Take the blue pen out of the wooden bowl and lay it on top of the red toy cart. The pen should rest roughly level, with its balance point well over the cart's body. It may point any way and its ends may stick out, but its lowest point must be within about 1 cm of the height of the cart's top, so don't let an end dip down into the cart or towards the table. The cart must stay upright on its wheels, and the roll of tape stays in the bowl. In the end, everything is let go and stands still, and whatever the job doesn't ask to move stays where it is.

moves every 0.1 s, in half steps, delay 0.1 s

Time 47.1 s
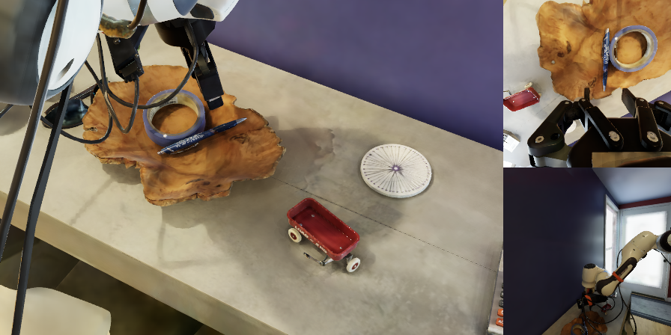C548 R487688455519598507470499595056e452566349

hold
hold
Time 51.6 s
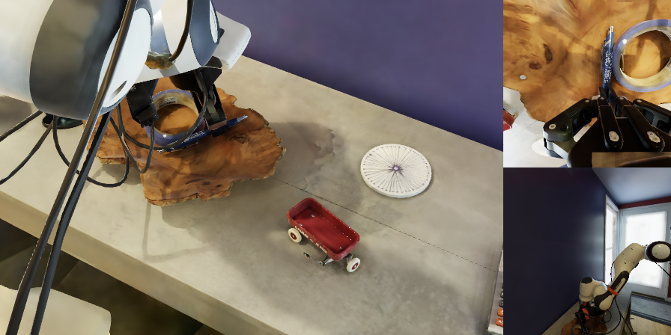C548 R489709459520598507468500595011e457578359

R546412438493482510490
R567400412491474514490
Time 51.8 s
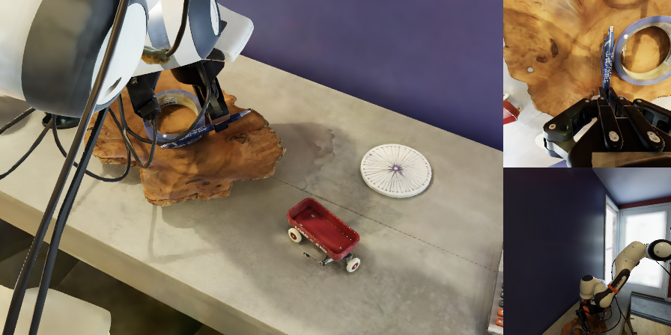C548 R491704457519598506466501594011e457575356

R592414388492468518490
R603432373492464518490
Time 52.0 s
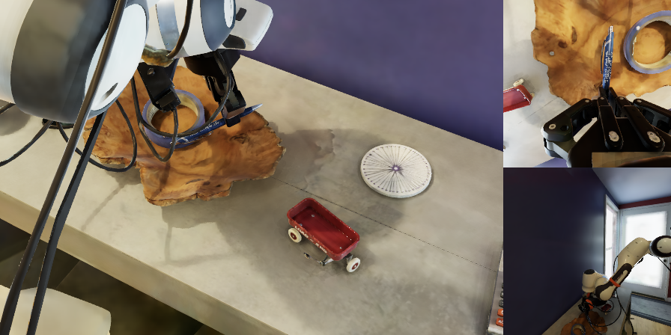C548 R496698452517598505462501592011e458572351

R607462369491462520490
R605486372491460520490
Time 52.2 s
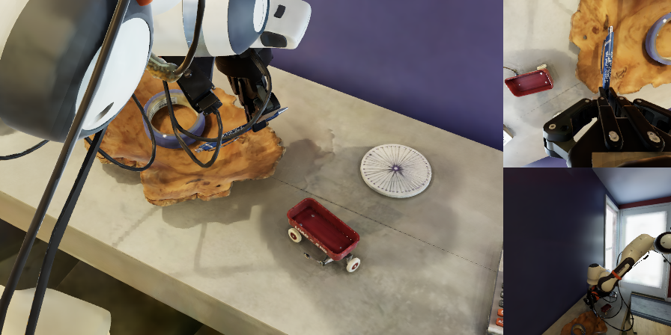C548 R506693442513599504454502589011e461568344

R601516382493460521490
R598536389493460521490
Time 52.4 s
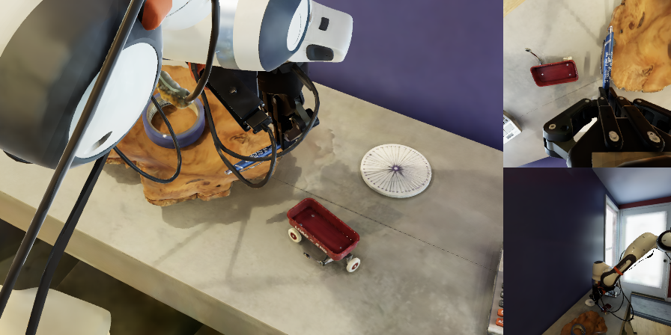C548 R517692429508600501445503583011e464566338

R578552417497470516490
R558562445500480513490
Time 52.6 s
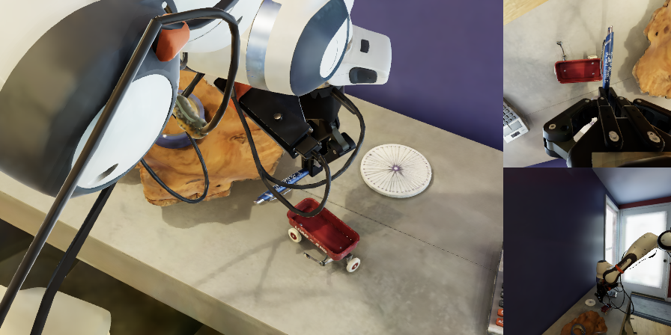C548 R523694421505600499439504579011e466566335

R532562478502488510490
R520560500505492509490
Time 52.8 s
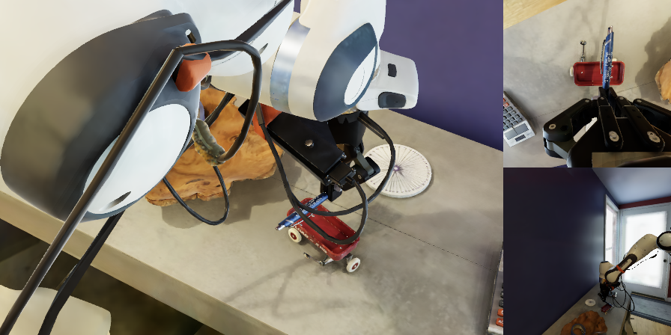C548 R527697415503600497436504577011e469567334

R515548516506494505490
R519538522508494502490
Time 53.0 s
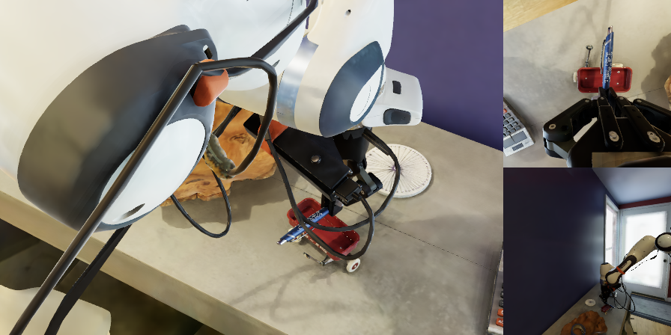C548 R527701413500600496435503576011e471569334

R522530524508496502490
R522524524507496499490
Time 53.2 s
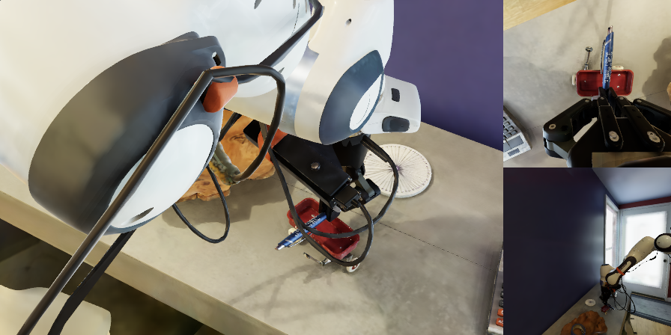C548 R527703413500600497435502576011e472570334

R524518524507496499490
R523516526507496499490
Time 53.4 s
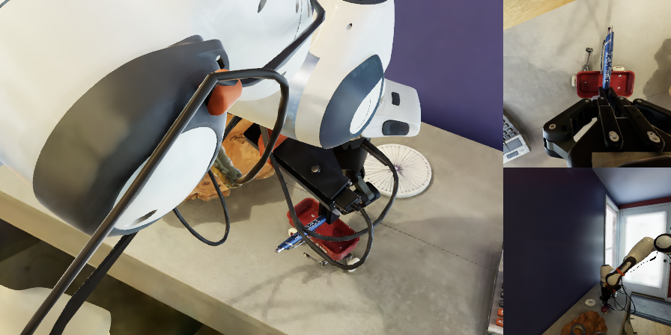C548 R527704412499600497435502576011e472570334

R523514526507496499490
R523512526507496499490
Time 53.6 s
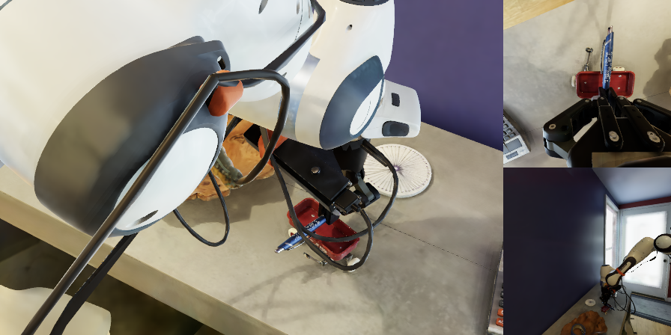C548 R527704412499600497435502576011e472570334

R523512526507496499490
R523512526507496499490
R521512521507496499490
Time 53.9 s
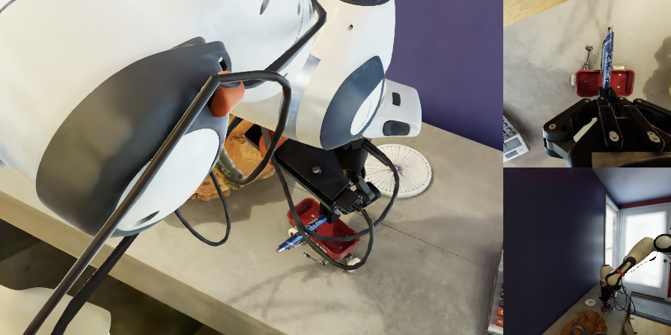C548 R528705414500600498435501576011e473571335

R516510514
R509508509
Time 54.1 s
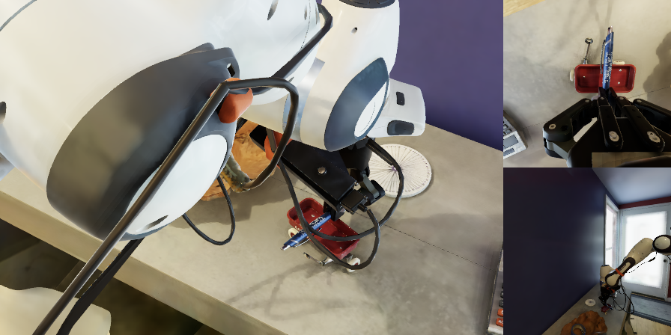C548 R529705415500600499434500575011e474572335

R503502503
hold
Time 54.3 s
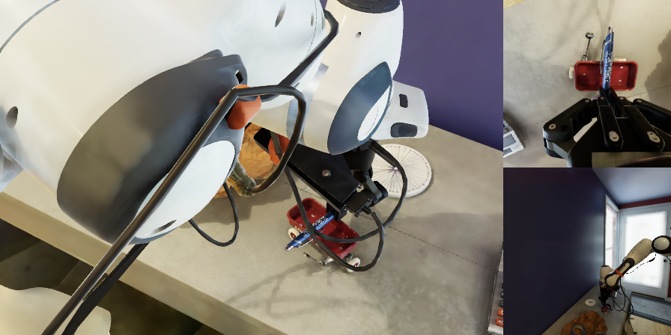C548 R530707416500600500434500575011e475573335

R499494497
R497494497
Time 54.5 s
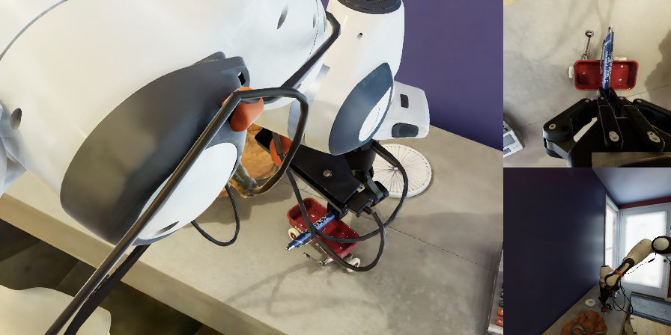C548 R530707416500600500434499575011e475573335

R497496497
R497496497
R497496497
R497496497
R497496497
R497496497
R497498497
R497502497
R495502496498500499517
R495502496498500499517
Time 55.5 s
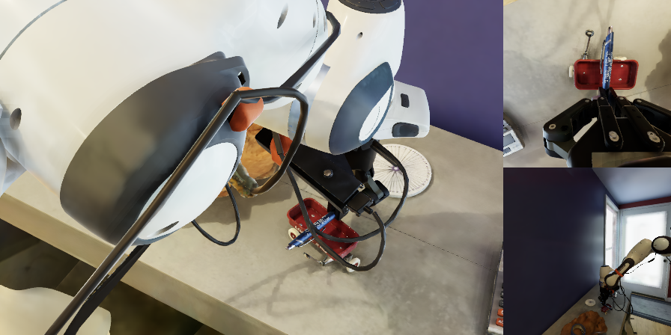C548 R530707416500600500434500575011e475573335

R495502496498500499517
R495502496498500499509
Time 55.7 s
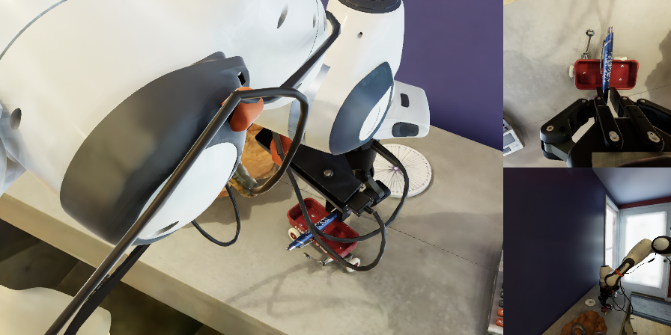C548 R530707416500600500433500575023e475573335

R495502497
R495502497
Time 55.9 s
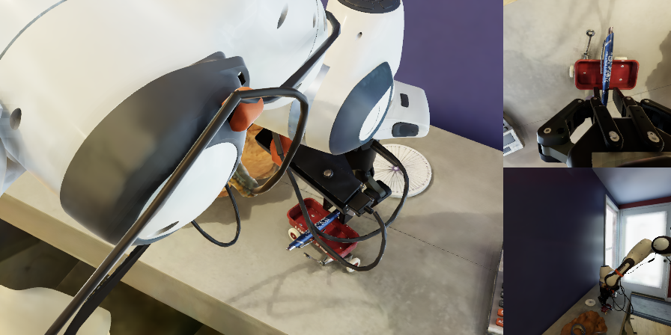C548 R530707416500600500433500574028e475573335

R496500498
hold
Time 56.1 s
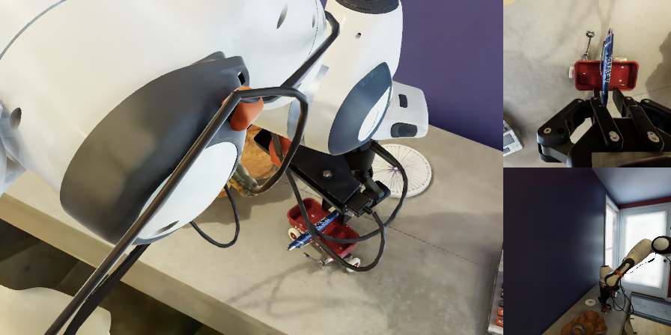C548 R530707416500600500433500574028e475573335

hold
hold
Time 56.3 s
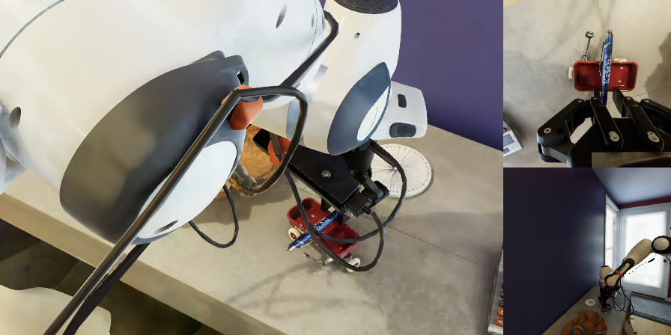C548 R529707416500600500433500574028e475573336

hold
R501488498500502500516
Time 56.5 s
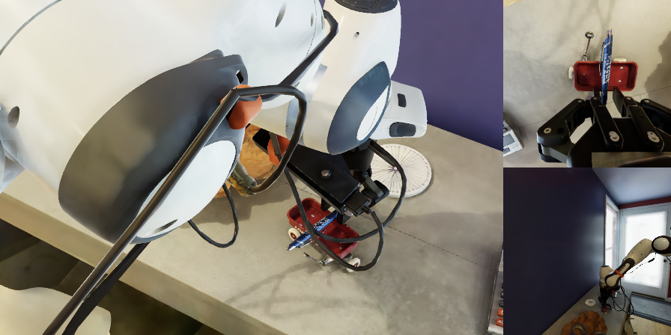C548 R529707416500600500433500574028e475573335

R501478498500502500516
R501448498500500500513
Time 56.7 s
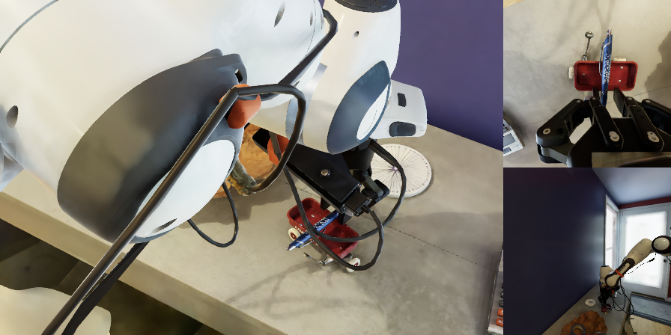C548 R530706416500600500433500575035e474573335

R499422497
R494402495
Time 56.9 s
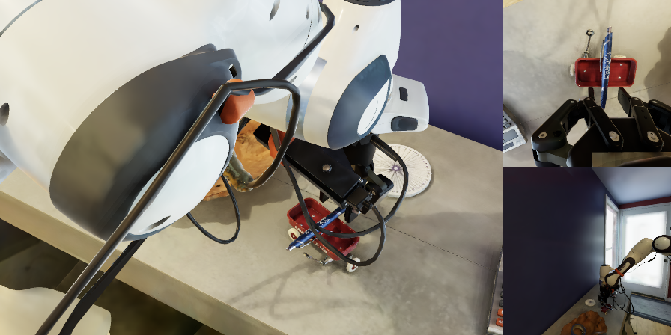C548 R531703416502600500433501575044e473571335

R487392494499500506500
R485408493498500508500
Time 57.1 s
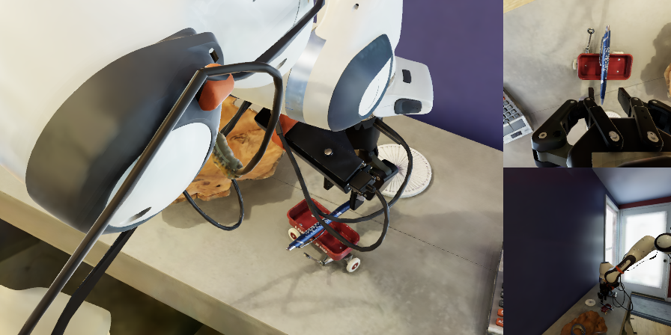C548 R531696417504600500434502575044e471569334

R485430491500498509500
R486462491499498511500
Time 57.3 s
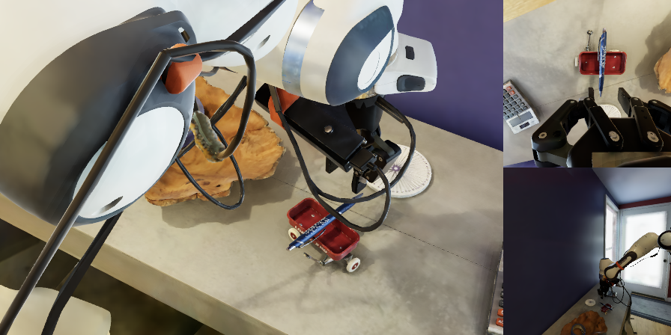C548 R531689417504600500434503575044e468566332

R485486493499498511500
R486500496501496512500
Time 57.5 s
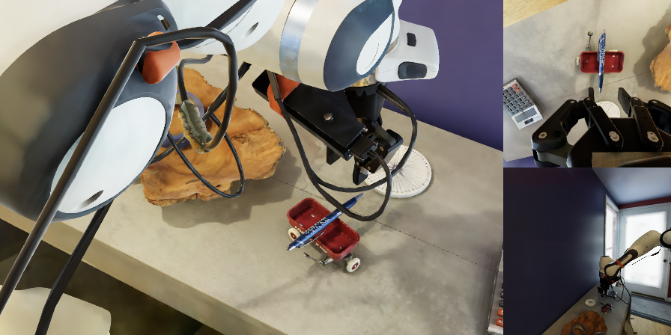C548 R531685416504600499435504576044e466564331

R487502499501496512500
R487502499502496510500
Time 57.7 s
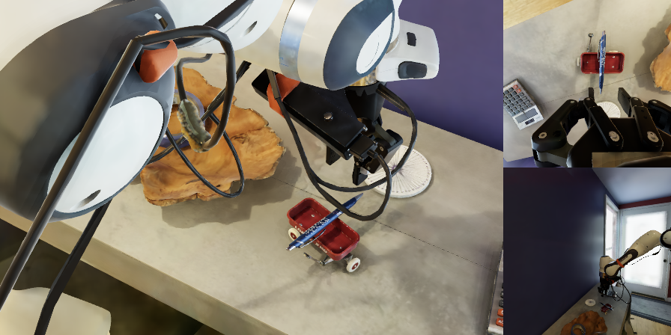C548 R531685416504600499435504576044e466564331

R488500501502496510500
R491500500501498507500
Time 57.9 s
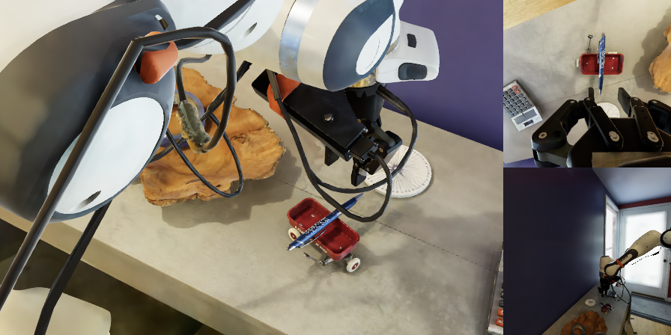C548 R530685416503600499434502575044e466564331

R495500502502498505500
hold
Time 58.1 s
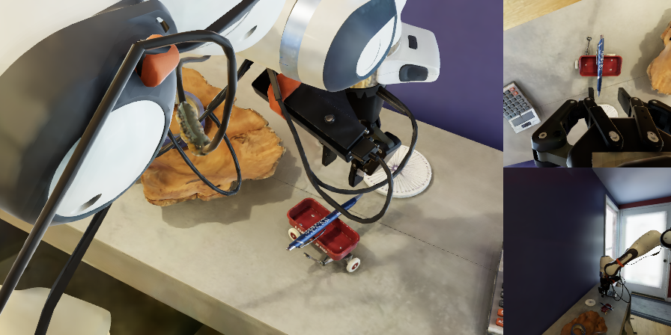C548 R530685415501600500434501575044e466564331

hold
hold
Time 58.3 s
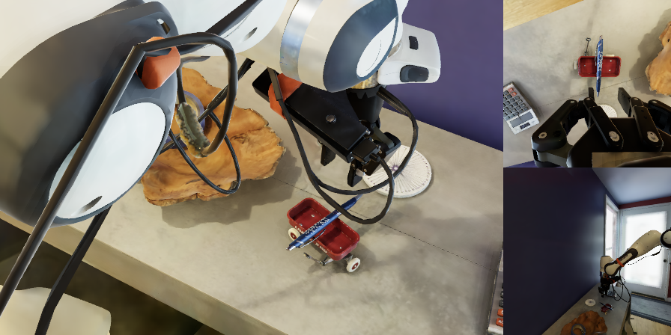C548 R529685415500600500433500575044e466564330

hold
hold
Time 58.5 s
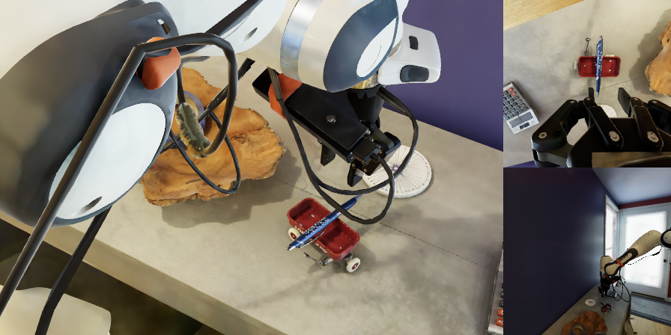C548 R529685416500600500433500575044e466564330

hold
hold
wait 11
